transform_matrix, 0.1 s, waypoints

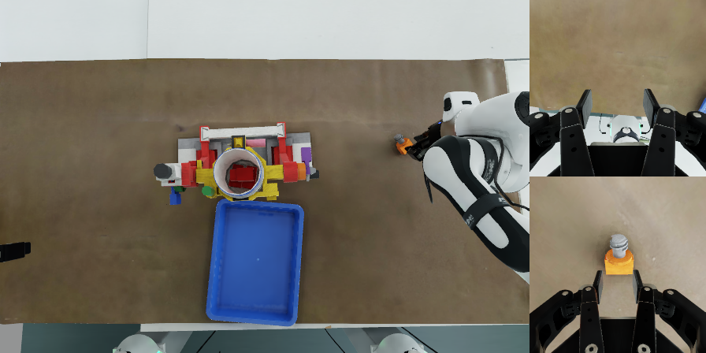R 642 -422 58, 6 8 -100, 72 -70 -1, 39. L 388 484 308, 0 1 -100, 9 -100 -1, 58. Camera 459 2 858, 12 0 -99, -1 -100 0
right matrix: 0.695 0.717 0.060 0.642 0.712 -0.697 0.079 -0.422 0.098 -0.013 -0.995 0.058; gripper: 0.039
left matrix: 0.996 0.087 0.000 0.388 0.087 -0.996 0.007 0.484 0.000 -0.007 -1.000 0.308; gripper: 0.058

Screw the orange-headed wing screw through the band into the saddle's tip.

right matrix: 0.690 0.721 0.067 0.644 0.717 -0.693 0.075 -0.420 0.100 -0.004 -0.995 0.041; gripper: 0.066
left matrix: 0.996 0.093 0.002 0.389 0.093 -0.996 0.006 0.484 0.003 -0.005 -1.000 0.307; gripper: 0.059
